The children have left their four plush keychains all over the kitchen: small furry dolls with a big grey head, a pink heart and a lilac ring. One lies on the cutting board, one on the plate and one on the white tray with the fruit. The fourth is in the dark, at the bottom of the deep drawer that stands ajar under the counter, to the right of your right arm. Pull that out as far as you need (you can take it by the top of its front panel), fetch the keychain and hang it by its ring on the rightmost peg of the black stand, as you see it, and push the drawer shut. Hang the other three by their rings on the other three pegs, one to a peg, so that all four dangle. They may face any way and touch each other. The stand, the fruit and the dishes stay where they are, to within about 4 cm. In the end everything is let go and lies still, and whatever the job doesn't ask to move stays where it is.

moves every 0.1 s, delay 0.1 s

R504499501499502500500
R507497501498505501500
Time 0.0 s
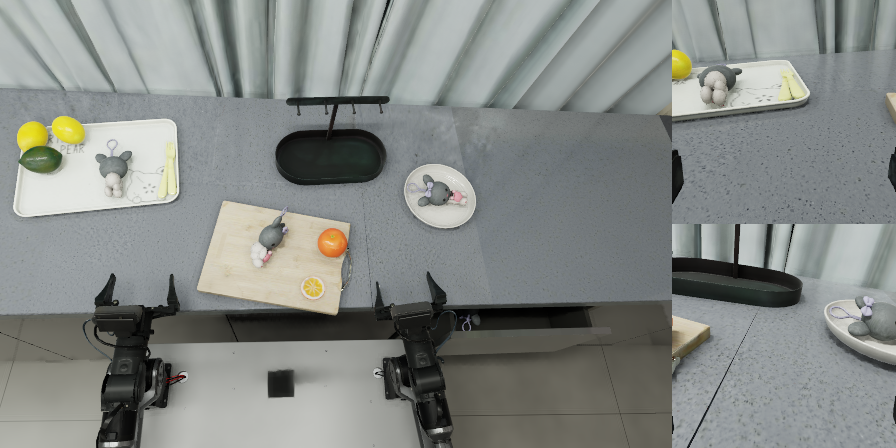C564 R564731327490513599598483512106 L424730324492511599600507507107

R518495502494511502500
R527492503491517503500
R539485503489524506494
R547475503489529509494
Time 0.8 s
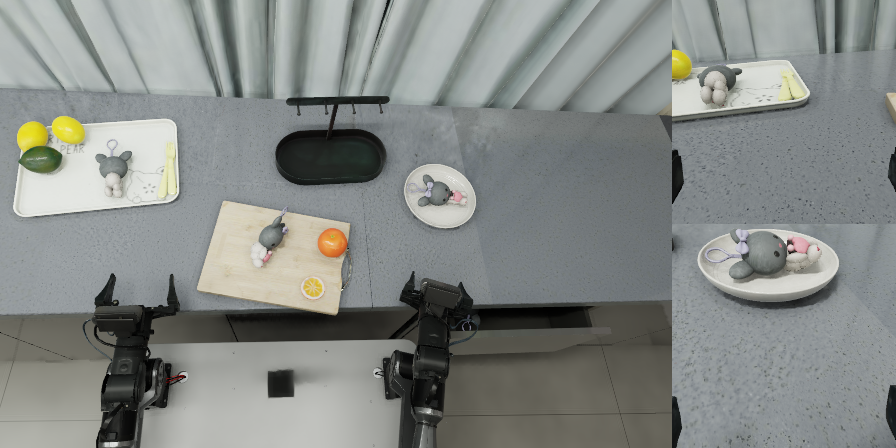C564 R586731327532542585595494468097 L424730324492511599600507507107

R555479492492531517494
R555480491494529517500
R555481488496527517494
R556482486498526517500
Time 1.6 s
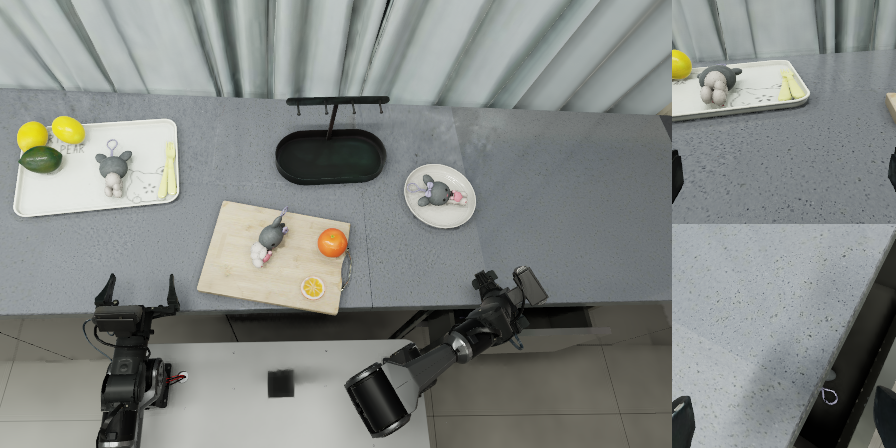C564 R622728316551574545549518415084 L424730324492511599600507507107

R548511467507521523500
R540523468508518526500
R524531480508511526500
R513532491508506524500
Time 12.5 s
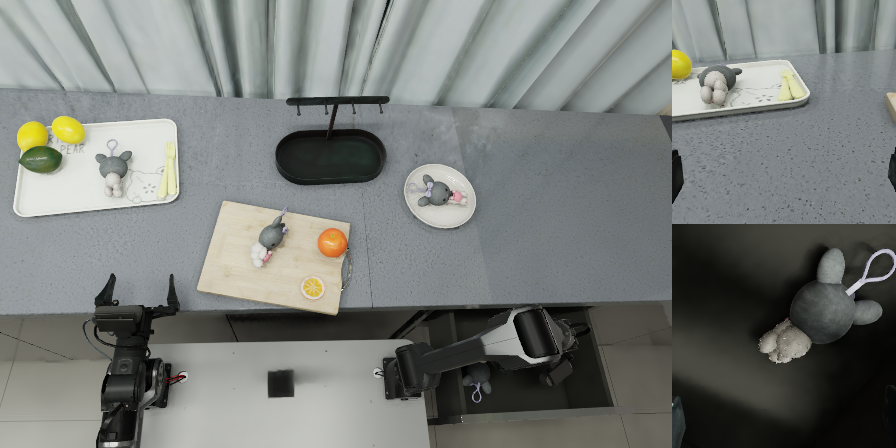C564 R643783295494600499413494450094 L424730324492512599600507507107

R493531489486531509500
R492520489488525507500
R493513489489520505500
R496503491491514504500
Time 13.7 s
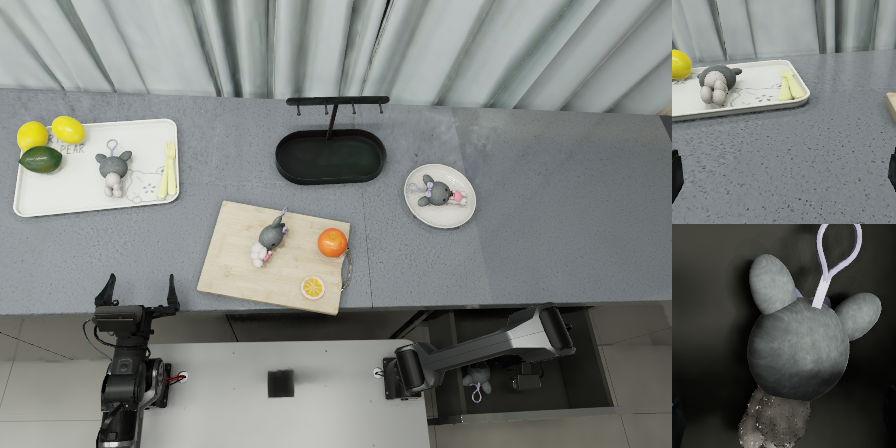C564 R640804292482598488402481495094 L424730324492512599600507507107

R500481494496499503500
R500482494496499503500
R500481494496500503500
R500481494497500503500
R500481494497500503500
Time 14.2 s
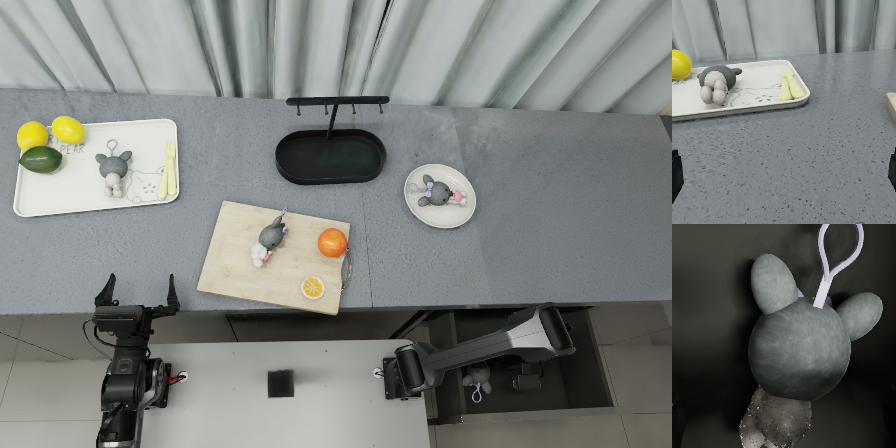C564 R640804292482598488402481495094 L424730324492512599600507507107

R500481494497499503500
R500481495497499503500
R500481495497499503500
R500481494497500503500
R500481494497500503500
R500481494497500503500
R500481495497499503500
R500481495497499503500
R498482495497499503500
R498483495497500503500
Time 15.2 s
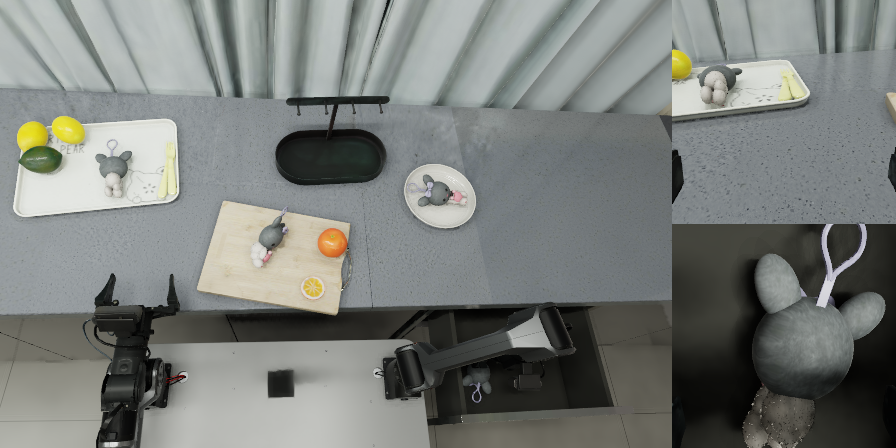C564 R640804292482598488402481495094 L424730324492512599600507507107

R497483494497500503500
R497483494497499503500
R497483494497499503500
R497486494497499503500
R496488493496499503500
R496488493497499503500
R495491492497499503500
R493494492497500503500
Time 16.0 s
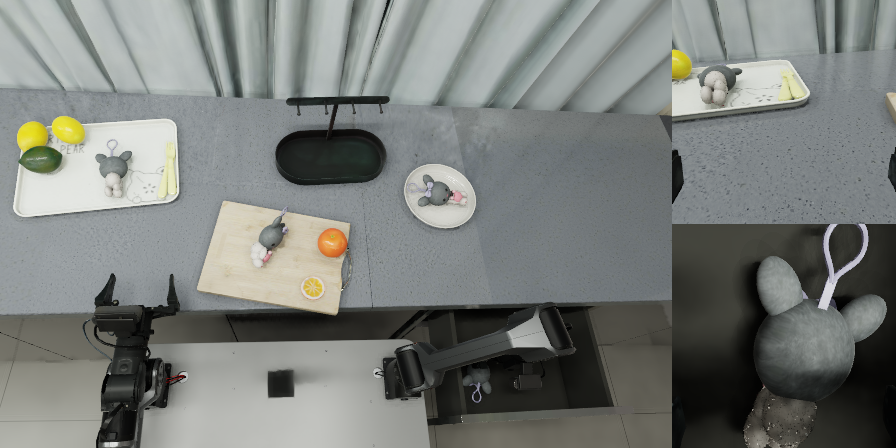C564 R641804292483598487402482494094 L424730324492512599600507507107

R492495492497499504500
R490497491496500505500
R489497491496500505500
R490496491497500504500
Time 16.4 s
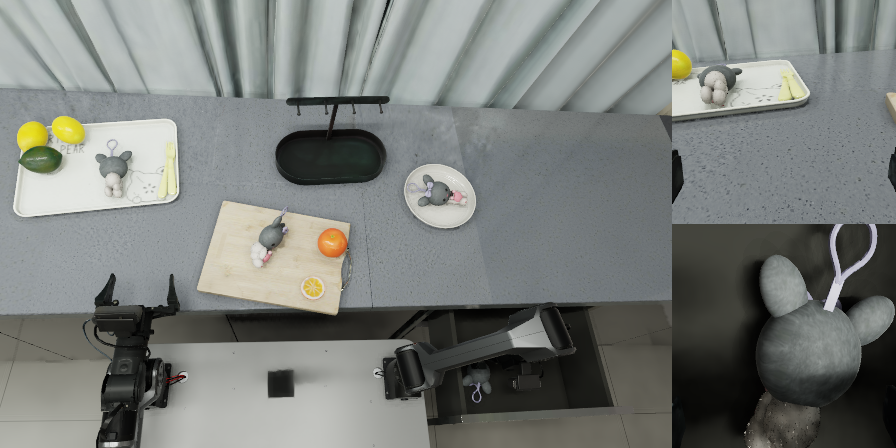C564 R641806292483598487402482494094 L424730324492512599600507507107

R490496490497500504495
R490497490497500504495
R490497490497500504500
R489497489497500505500
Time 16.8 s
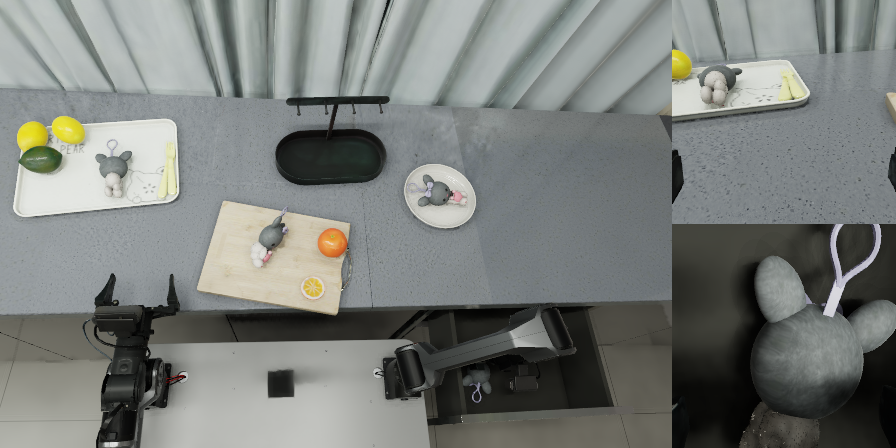C564 R640808292484598487402483493090 L424730324492512599600507507107

R490497489497500505500
R490497489496500505500
R490497489497500504500
R489498489497501504500
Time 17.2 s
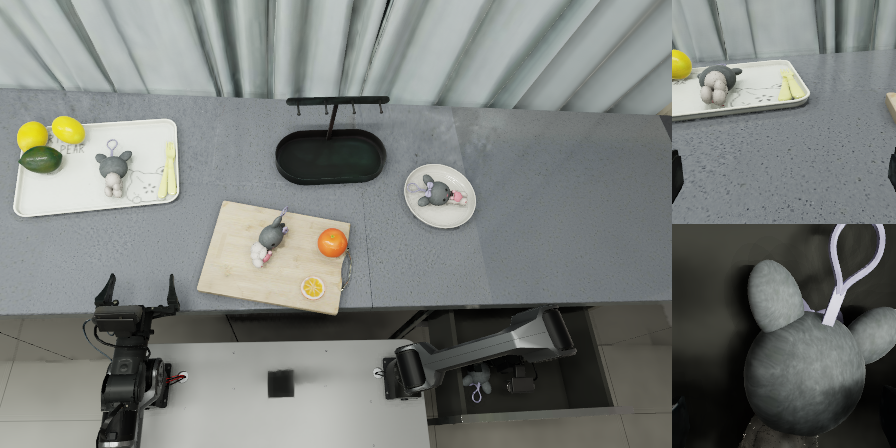C564 R639810291483598487402483493090 L424730324492512599600507507107

R490497490497501504500
R490497490497501505500
R490497490497500505500
R491495490497500505500
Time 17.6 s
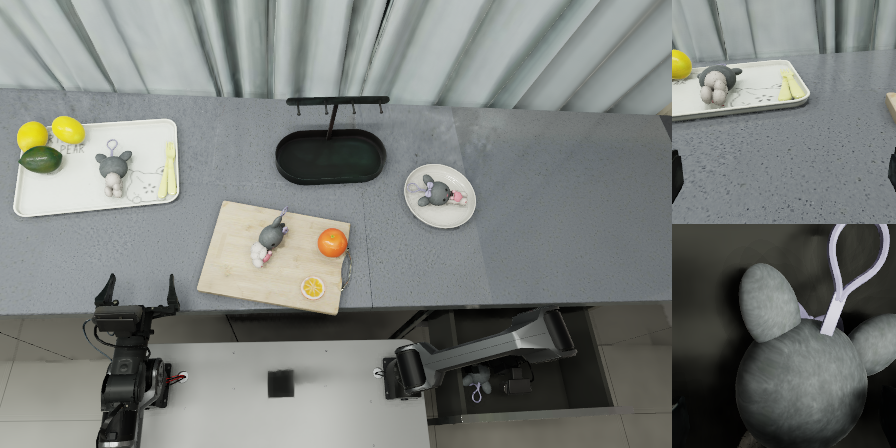C564 R638813290484598488402483493090 L424730324492512599600507507107

R491493490497500504460
R492491491496500504460
R492491491496500504460
R493490492496501504470
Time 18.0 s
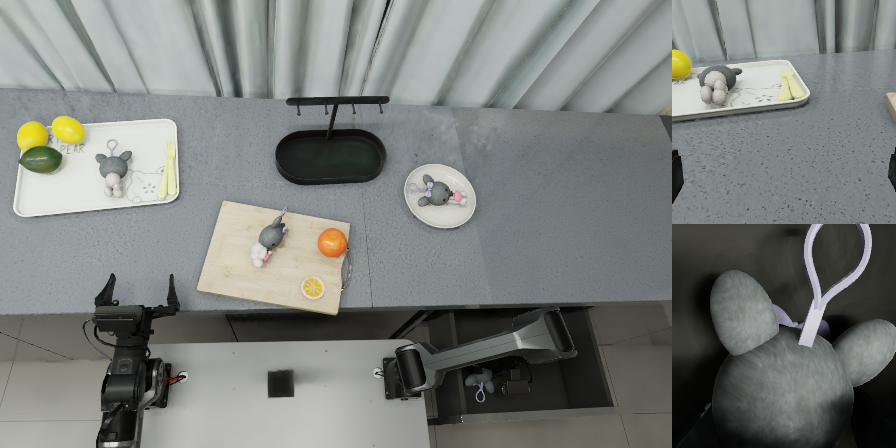C564 R637814290484598488402483493059 L424730324492512599600507507107

R493490492497501505472
R493490492497500505472
R493490492497500505472
R493490492497500505490
R493490492497500505490
R493490492497500505490
R493490492497500505490
R493490492497500505490
R493491493497500505490
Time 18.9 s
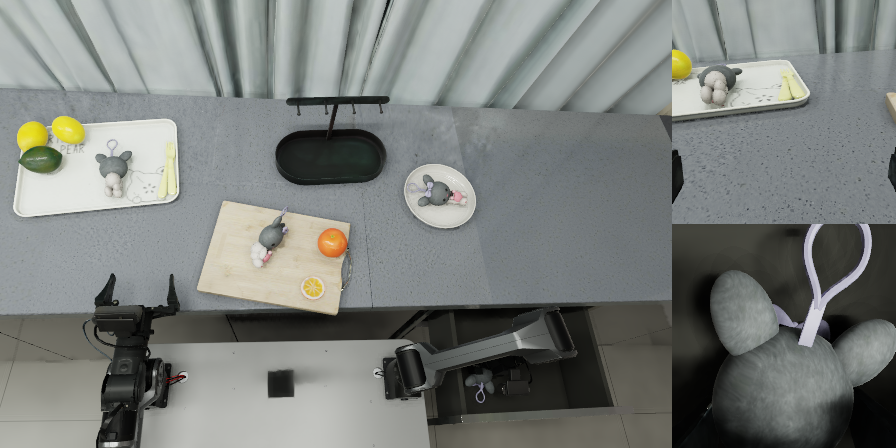C564 R637814289483598487402482494058 L424730324492512599600507507107

R495491494497500504490
R498493497
R500493498
R501493498
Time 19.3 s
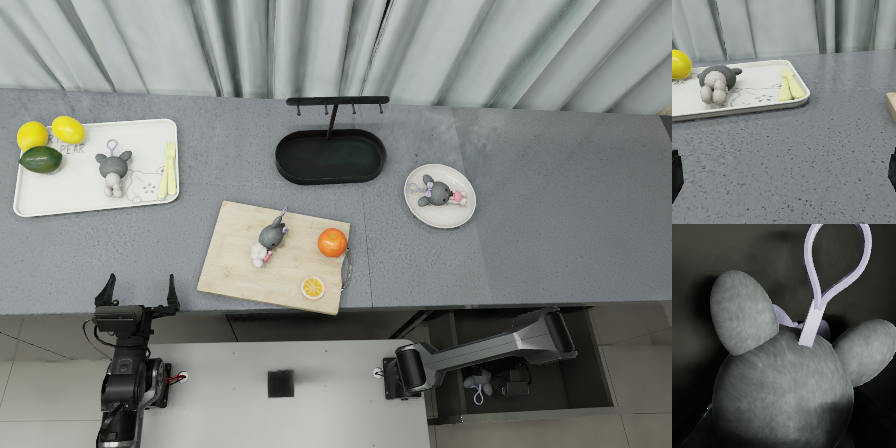C564 R635813288480597486402479494058 L424730324492512599600507507107

R501493498
R500494498
R500494498
R501494498
R500494498
R500494498
R501494498
R500494498
R500494498
R501494498
R501494498
R501494498
R500494498
R501494498
R501495499
R501495499
R501495499
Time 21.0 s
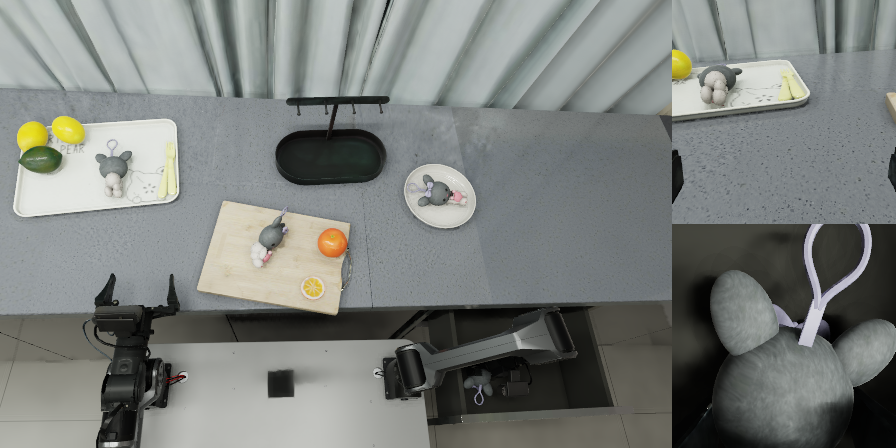C564 R635813288480597485403479494058 L424730324492512599600507507107

R501496499
R501496499
R501496499
R503491499500499498490
R505486499501498497490
R509472499503496493490
R511462499504493489490
R517446500505490483490
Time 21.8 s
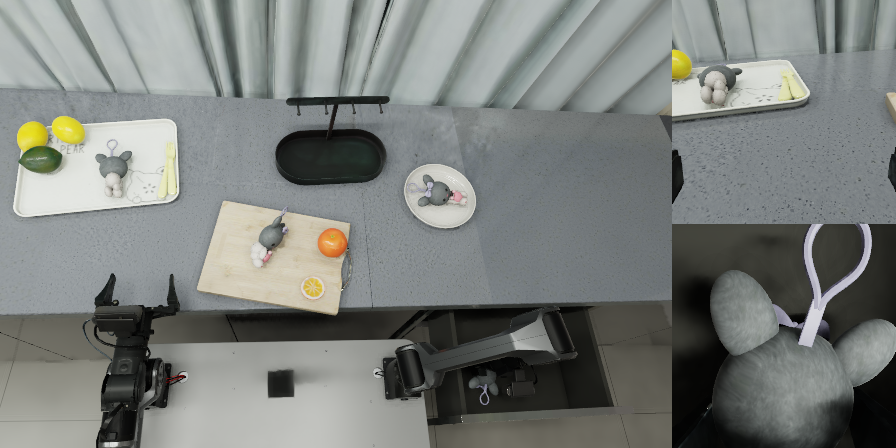C564 R638807288485598487402484491058 L424730324492512599600507507107

R522436502506487477490
R528428503506485473490
R531426504505484470490
R533424507504482468490
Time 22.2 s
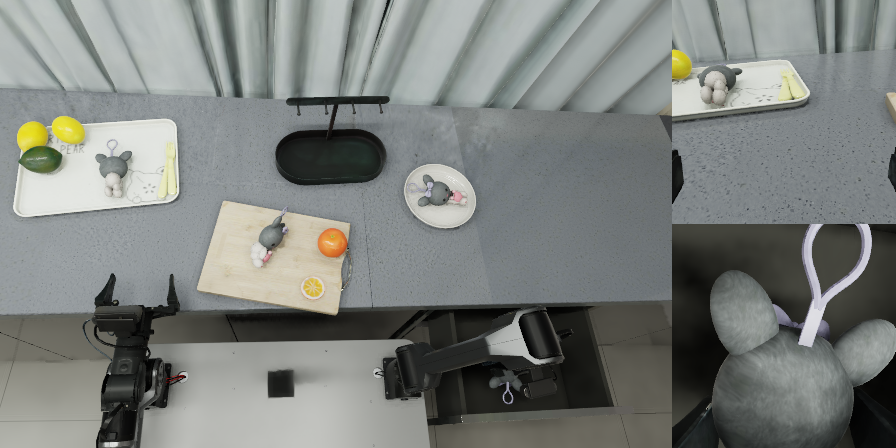C564 R643789288506599492402504479058 L424730324492512599600507507107

R533423510503481467490
R532420516501479466490
R529419519499479465490
R526417525498478464490
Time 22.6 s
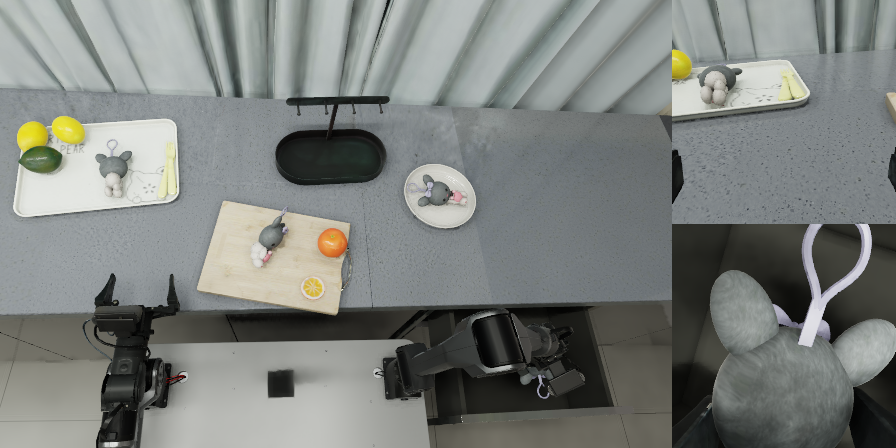C564 R651762289541591500417537459058 L424730324492512599600507507107

R525416531497477463490
R526414535496476463490
R527412537496476463490
R522411543494475462490
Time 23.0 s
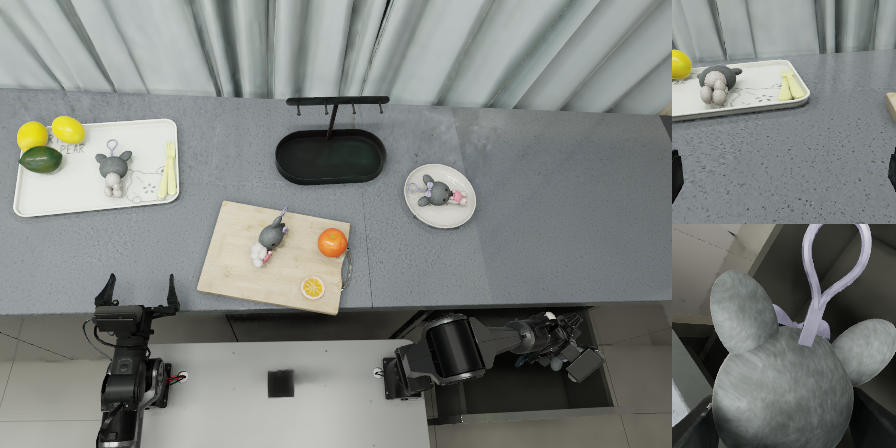C564 R655740296566575510444557440058 L424730324492512599600507507107

R517407549494474460490
R499415556493471461490
R482423561492468462490
R464441563493467465490
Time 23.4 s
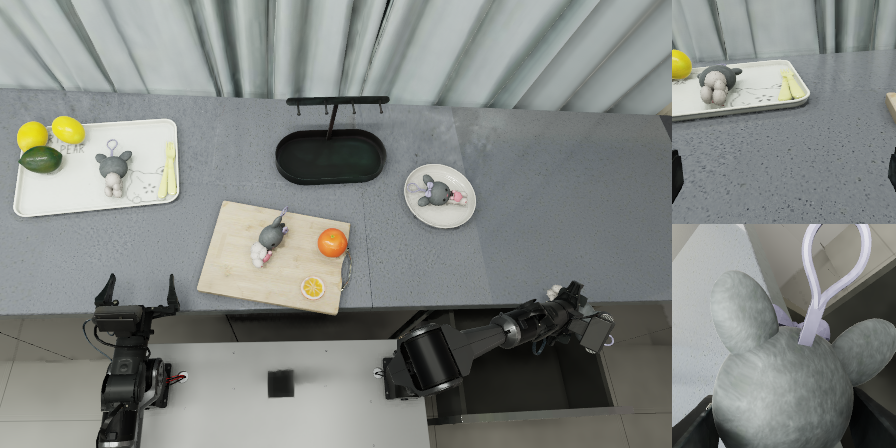C564 R655720309580554526482563424058 L424730324492512599600507507107

R452458561493467468490
R446467561495466470490
R443469563496465471490
R441469565498464472490
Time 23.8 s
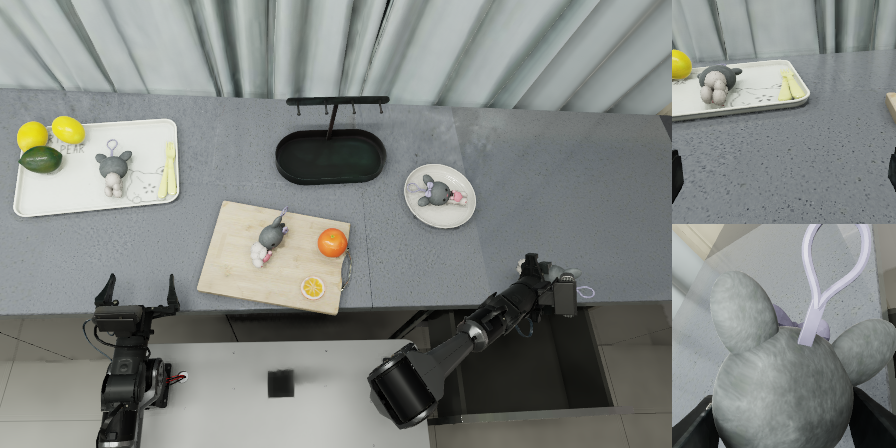C564 R638714325577539550525553419058 L424730324492512599600507507107

R440470565500464472490
R438470564501464473490
R437470564503465474490
R437469563505467476490
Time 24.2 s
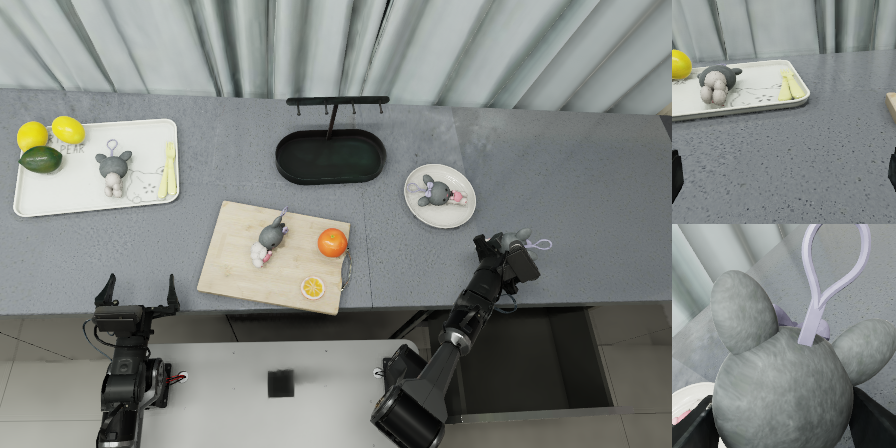C564 R617712343558531575567535434058 L424730324492512599600507507107

R436470562506468477490
R438472561507470478490
R438472562508472478490
R438468563510473479490
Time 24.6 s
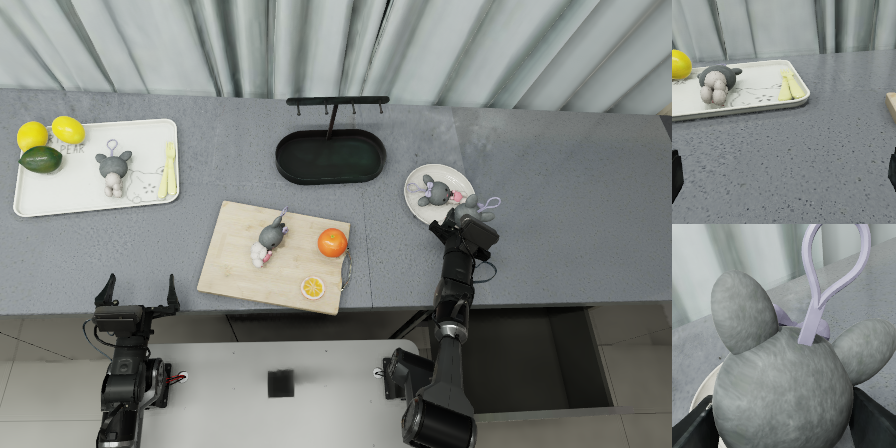C564 R595711359530527591592516465058 L424730324492512599600507507107

R437466563512475479490
R438466563514477481490
R438465563515479481490
R444469563516482482490
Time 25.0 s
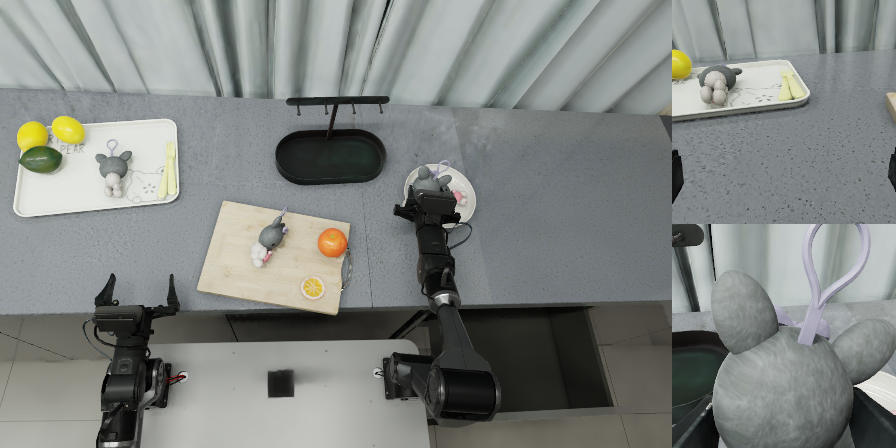C564 R573711377506525597600495495058 L424730324492512599600507507107

R449472562517485484490
R460479559517489486490
R468484556516492487490
R479485548516495490490
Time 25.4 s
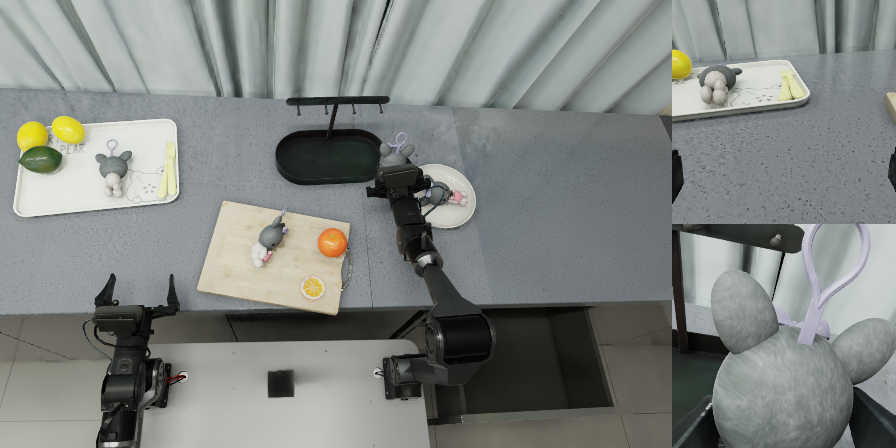C564 R559713392493524597597478512058 L424730324492512599600507507107

R487483541516498493490
R492477531516499497490
R495470523516500499490
R496464516517500501490
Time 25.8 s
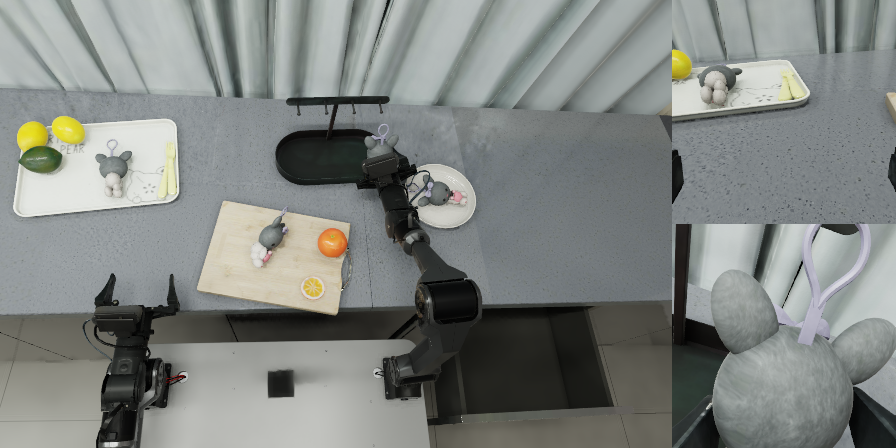C564 R554722405491526596592466518058 L424730324492512599600507507107

R497461512517500502490
R497459509517500503490
R497459509517500503490
R497459508517500503490
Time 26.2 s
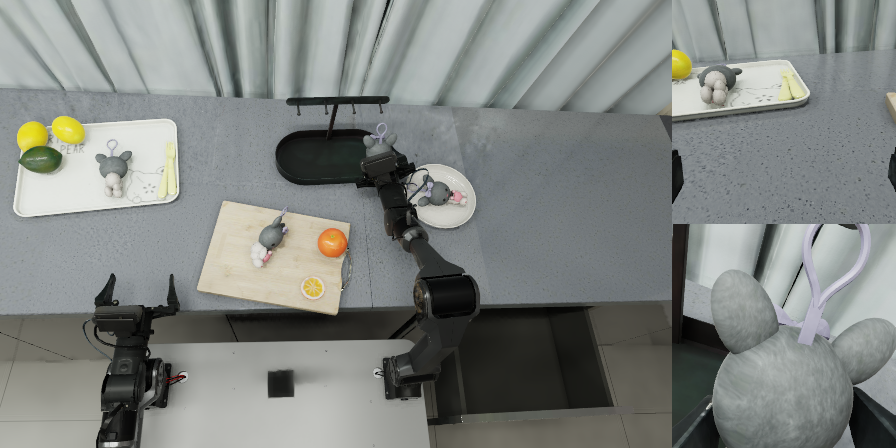C564 R553722406491526596592465519058 L424730324492512599600507507107

R497458508517500503490
R497459508517500503490
R497459508517500503490
R497459508517500503490
R497459508517500503490
R497459508517500503490
R497464507515500502490
R497467506513500502490
R498468505513500502490
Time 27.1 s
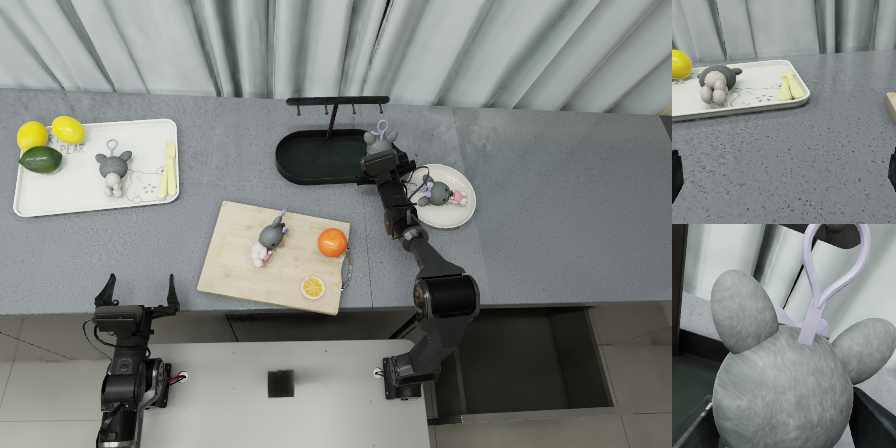C564 R553720407490523597592465517058 L424730324492512599600507507107

R498469505513500503490
R498470505513500503490
R498470505513500502490
R498470505513500502490
R498470505513500502490
R498470505513500502490
R498470505513500502490
R498473504511500502490
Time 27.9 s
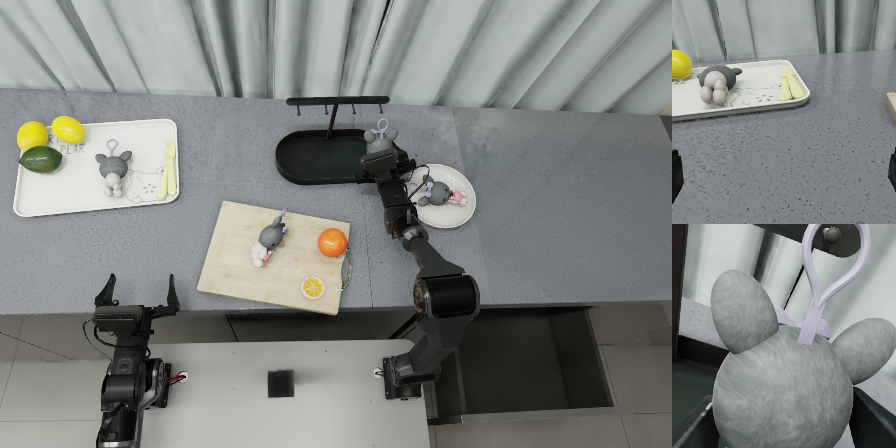C564 R553718407490520597592465517058 L424730324492512599600507507107

R499479503509501502490
R499486501506501501490
R500489501505500501490
R500490501505500501490
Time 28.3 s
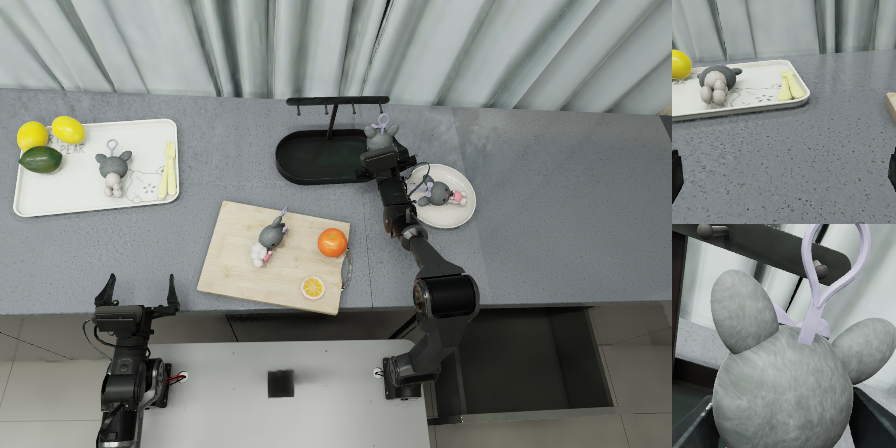C564 R553715408490516598593465515058 L424730324492512599600507507107

R500490501504500501490
R500490501504500501490
R500490501504500501490
R501491500504500501490
R501491500504500501490
R500494502504500501490
R501497504504500501490
R501502508504500501490
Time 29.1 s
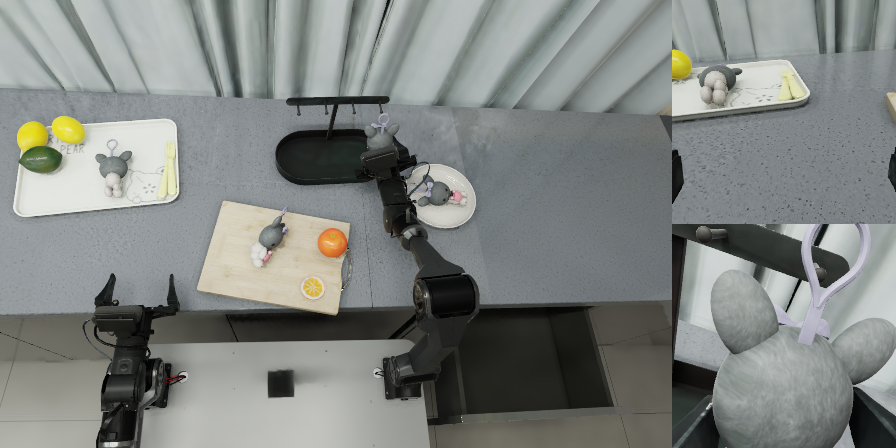C564 R553715409490515598593465514058 L424730324492512599600507507107

R502505510504500501490
R502502509504500501490
R502499507505500500490
R503493504505500500490
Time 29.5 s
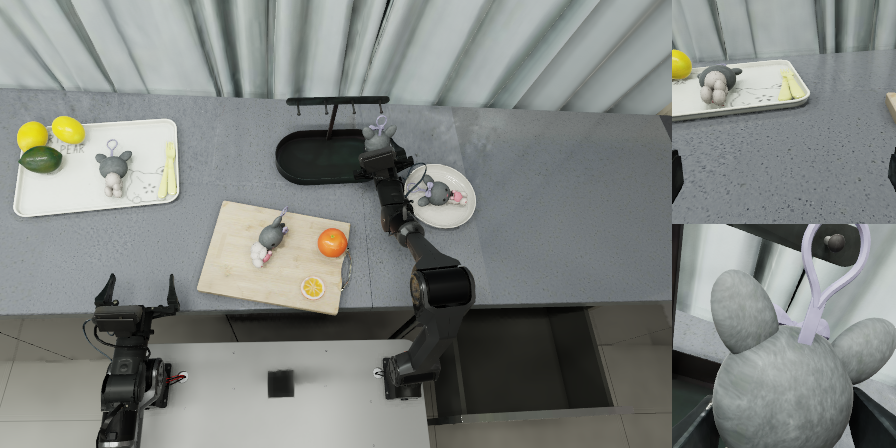C564 R552720411490516598593465515058 L424730324492512599600507507107

R503490503505500501490
R503489502505500501490
R503489501505500501490
R503489501505501501490
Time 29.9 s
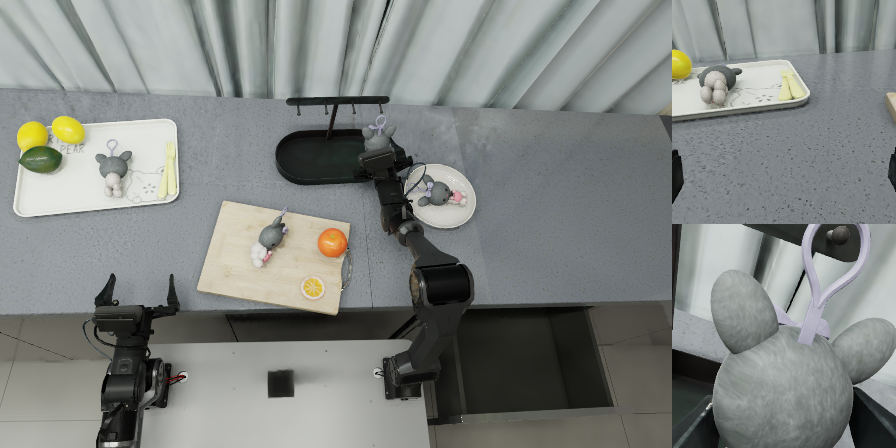C564 R552720412490516598593465515058 L424730324492512599600507507107

R503489501505501501490
R502489501504500500490
R502490501504500500490
R503490501504501501490
R503490501504501500490
R502490500504500500490
R502490500504500500490
R503491501504501501490
R503491501504501501490
R503490500504501500490
R502490500504500500490
R502490500504500500490
R502490501504500501490
R503490501504501501490
R503490500504501501490
R503490500504501501490
R502490500504500500490
R502491500504500500490
R503490501504501501490
R503490501504501501490
R504489504504500500490
R505487507504500500490
R506487510504501501490
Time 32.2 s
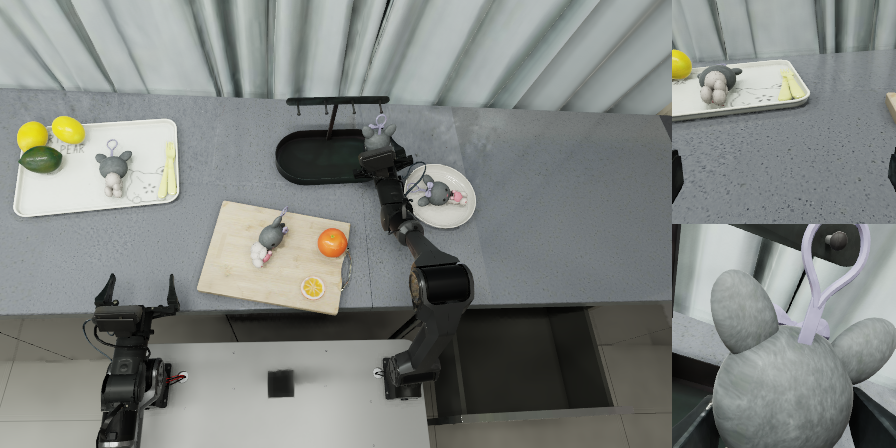C564 R552719412490515598593465515058 L424730324492512599600507507107

R505489512503501501490
R503491512
R503493512
R503493512
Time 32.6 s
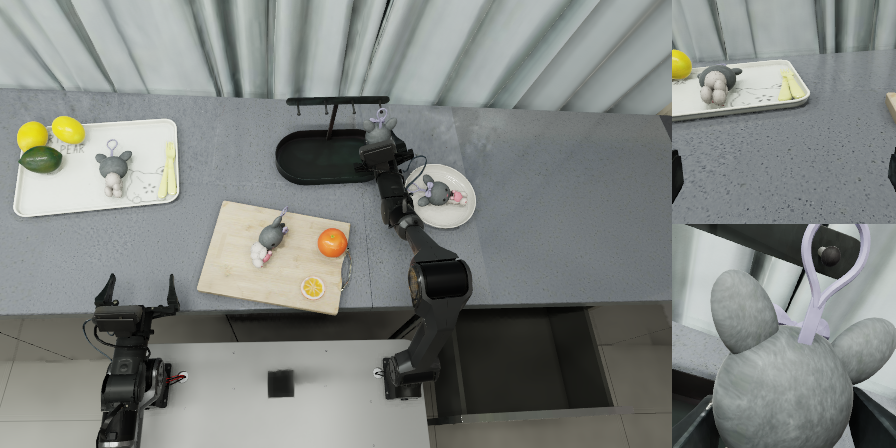C564 R553718416490514599593465514058 L424730324492512599600507507107

R503493512503500501490
R502493514503500501490
R501494516503500501490
R501493514503500501490
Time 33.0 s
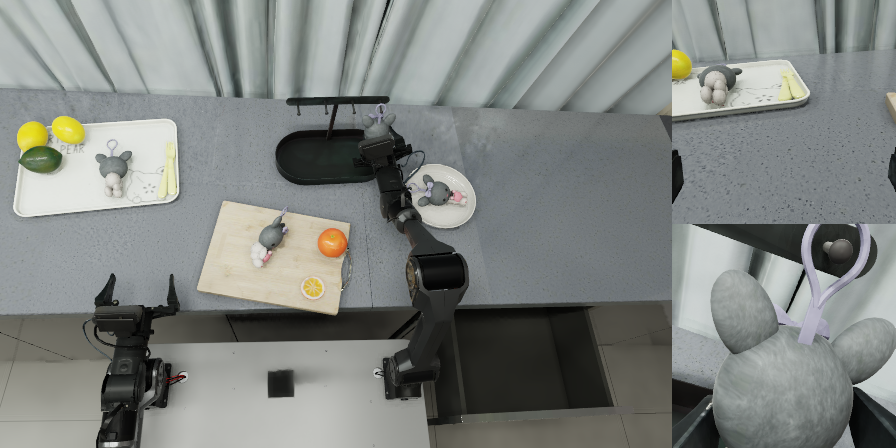C564 R552720421490515598593465514058 L424730324492512599600507507107

R501492511503500501490
R502491506503500500490
R502489502504501500490
R503487500504501500490
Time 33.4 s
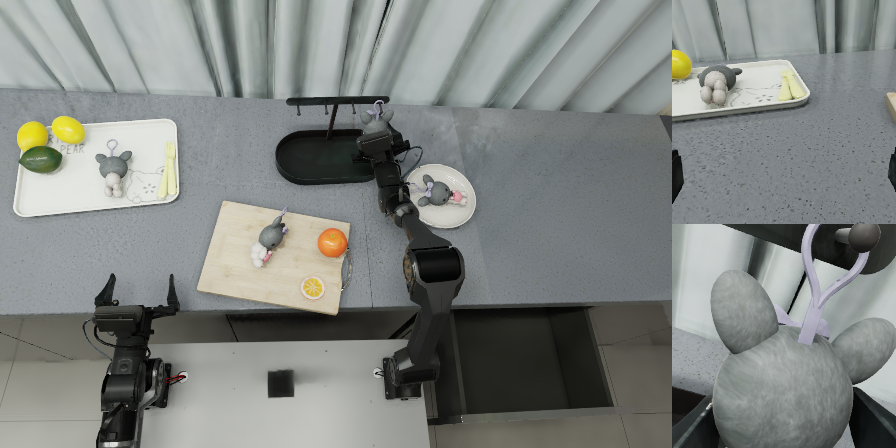C564 R552721424490515598593465515058 L424730324492512599600507507107

R503487500504500500490
R502487500504500501490
R502486500504501501490
R502486500504501501490
R502486499504500501490
R502487499504500501490
R502487499504500501490
R502487499504500501490
R502487499504500501490
R502487499504500501490
R502487499504500501490
R502487499504500501490
R502487499504500500490
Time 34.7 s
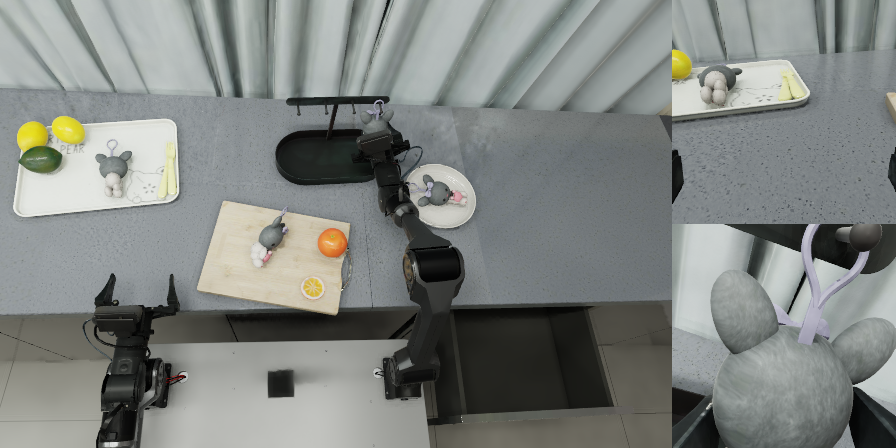C564 R552721424490515598593465515058 L424730324492512599600507507107

R503487499504500500490
R503488499504501500490
R503488500504501501490
R502488499504501500490
R502488499504500500490
R502488499504500500490
R502488499504500501490
R503488499504501501490
R503488499504501501490
R502488499504501500516
R502488499504500500516
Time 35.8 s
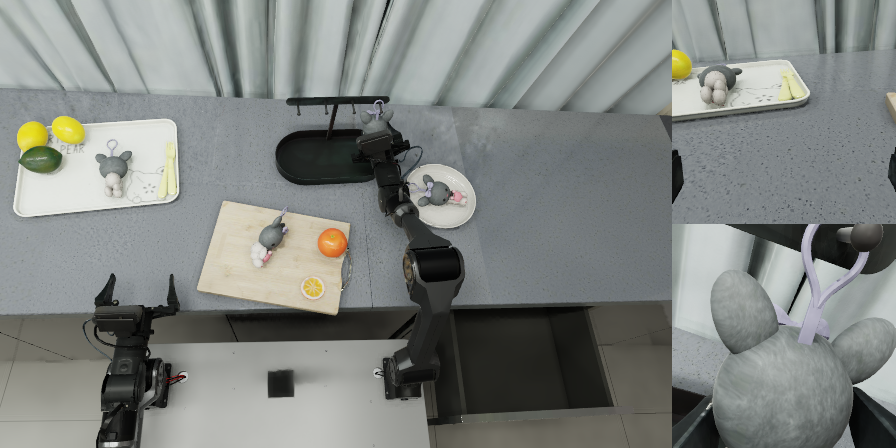C564 R552721424490515598593465515059 L424730324492512599600507507107

R502488499504500500513
R502488499504500501500
R502488499504501501500
R502488499504501501500
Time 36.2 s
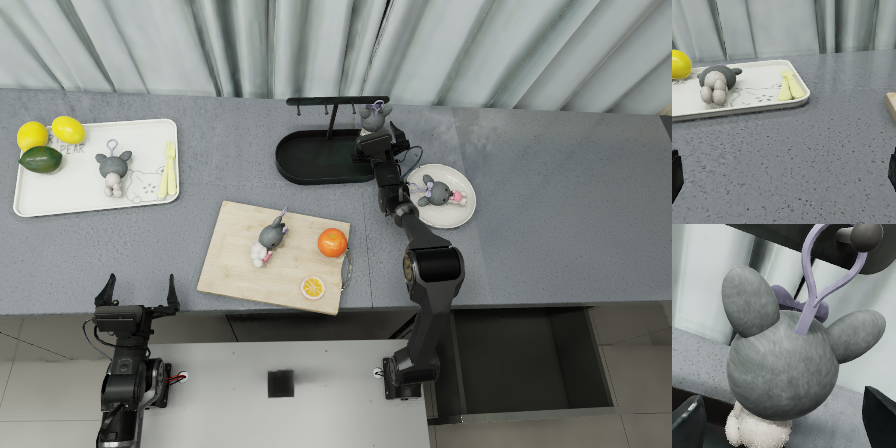C564 R552721424490515598593465515073 L424730324492512599600507507107

R502488499504501500500
R502488499504500500500
R502488499504500501500
R502488499504500501500
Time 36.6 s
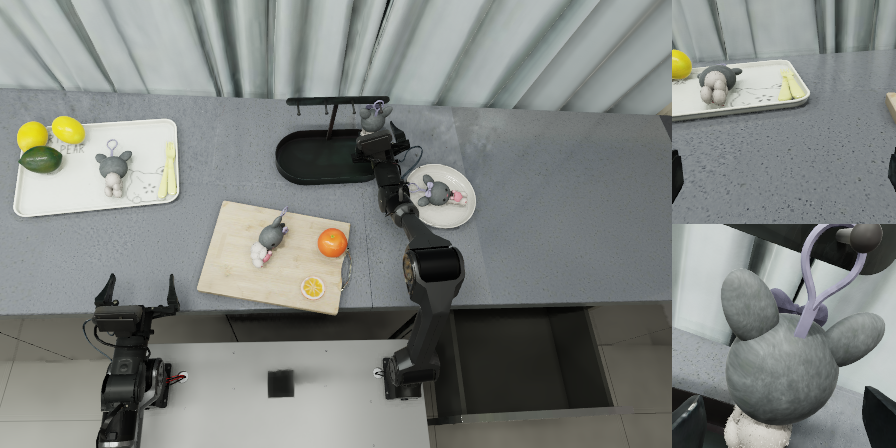C564 R552721424490515598593465515073 L424730324492512599600507507107

R502488499504501501500
R502488499504501500500
R502488499504500500500
R502488499504500500500
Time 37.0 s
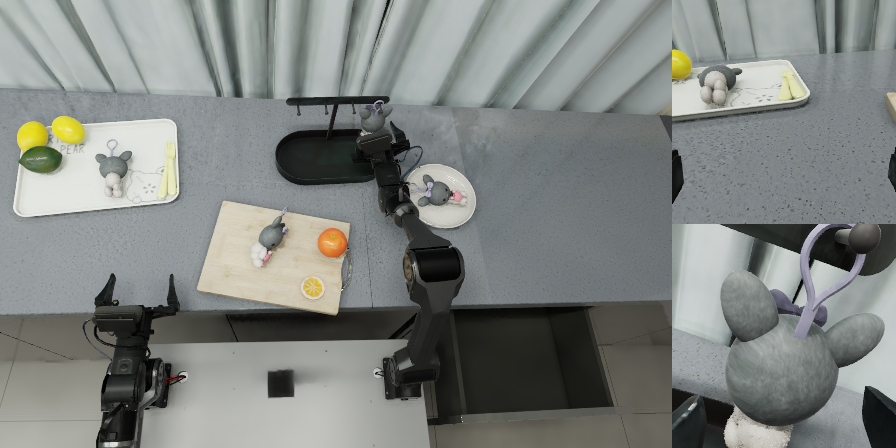C564 R552721424490515598593465515073 L424730324492512599600507507107

R502489499503501501500
R502488499503501501500
R502488499504500501500
R502489499504500500500
R502488499503501501500
R502488499503501501500
R502489499503500500500
R502489499503500500500
R502489499503501501500
R502489499503501501500
R502488499503500500500
R502489499503500500500
R502489499503501501500
R502489499503501501500
R502489499503500500500
R502489499503500500500
R502488499503501501500
R502489499503501501500
R503488494502501500500
R503488488
R504488472499501499500
R505489458496501498500
R510489446493502497500
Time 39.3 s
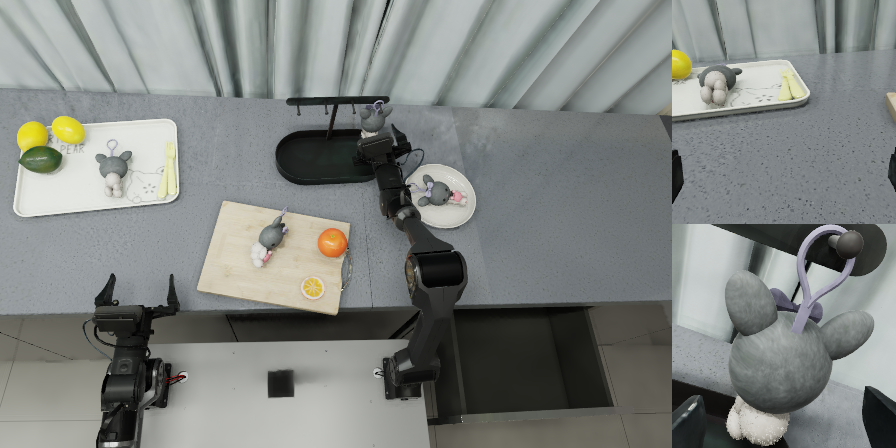C564 R553720420490517598592465515073 L424730324492512599600507507107

R514490440492502497500
R528496437491506497500
R542503437491509497500
R554508438490513498507
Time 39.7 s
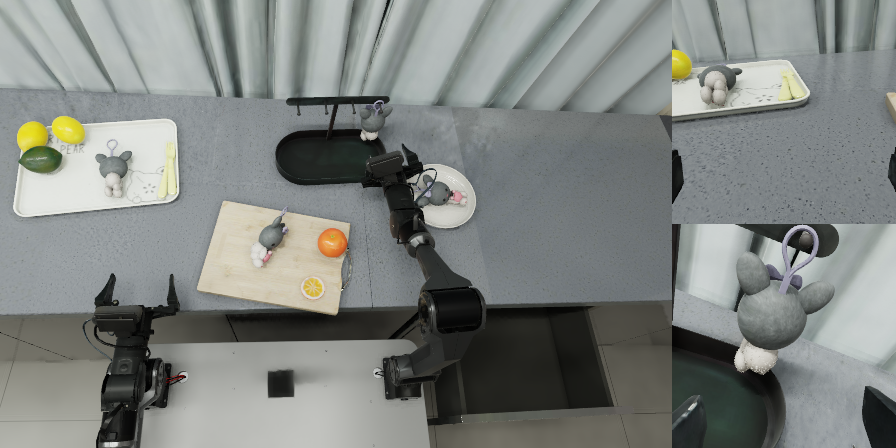C564 R558716400494525597591462515073 L424730324492512599600507507107

R559511440490515498507
R561513440491517499507
R561515441491518499500
R560517440491520500505
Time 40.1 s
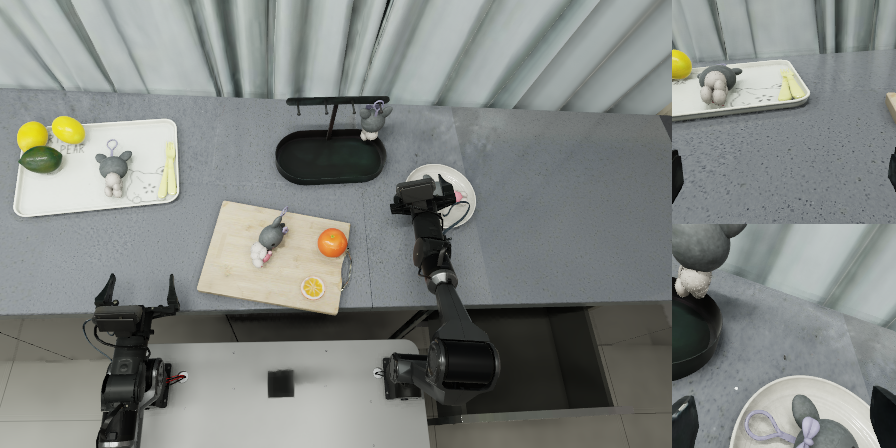C564 R578715380511532594592461502082 L424730324492512599600507507107

R560518441491521501500
R559519441491522502505
R559520441490524503500
R559521441490525504506
